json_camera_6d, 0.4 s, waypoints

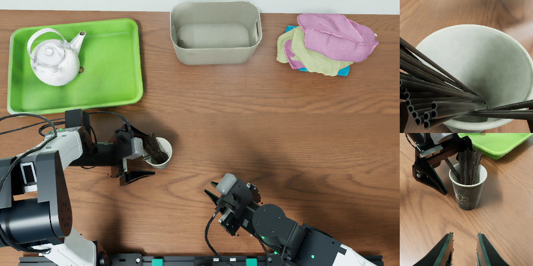R 28 125 742, -72 -42 56, 64 -72 27, 17. L -132 58 868, 87 6 49, 14 92 -35, 90. Camera 904, 3 -33 -94
{"right": {"position": [0.028, 0.125, 0.742], "rotation": [-0.287, -0.551, -0.784, 0.637, -0.721, 0.273], "gripper": 0.017}, "left": {"position": [-0.132, 0.058, 0.868], "rotation": [0.472, -0.377, -0.797, 0.141, 0.925, -0.354], "gripper": 0.090}}

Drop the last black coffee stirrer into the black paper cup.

{"right": {"position": [0.028, 0.125, 0.741], "rotation": [-0.287, -0.551, -0.784, 0.637, -0.721, 0.273], "gripper": 0.018}, "left": {"position": [-0.175, 0.063, 0.844], "rotation": [0.469, -0.387, -0.794, 0.232, 0.921, -0.312], "gripper": 0.091}}
